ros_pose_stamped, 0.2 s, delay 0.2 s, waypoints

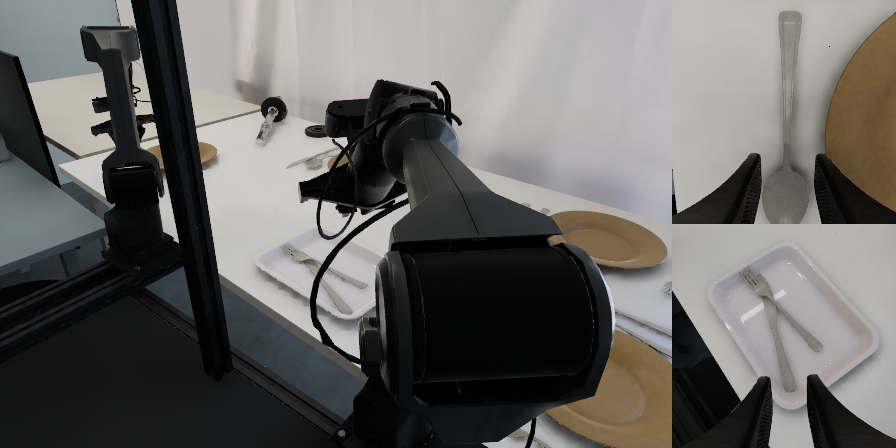R 113 -129 222, 38 55 -75, 82 -57 0, 20. L 174 711 80, -1 16 -99, 100 0 -1, 32. Camera -320 -487 510, 65 58 -49, 67 -74 0
right_pose: {position: {x: 0.1133, y: -0.1288, z: 0.2216}, orientation: {x: -0.826, y: -0.436, z: -0.317, w: 0.164}}
right_gripper: {position: 0.0204}
left_pose: {position: {x: 0.1741, y: 0.7106, z: 0.0803}, orientation: {x: -0.705, y: -0.704, z: -0.053, w: 0.063}}
left_gripper: {position: 0.0316}

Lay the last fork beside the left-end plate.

right_pose: {position: {x: 0.1131, y: -0.1283, z: 0.2225}, orientation: {x: -0.828, y: -0.432, z: -0.317, w: 0.163}}
left_pose: {position: {x: 0.2378, y: 0.6608, z: 0.0796}, orientation: {x: -0.711, y: -0.698, z: -0.054, w: 0.063}}
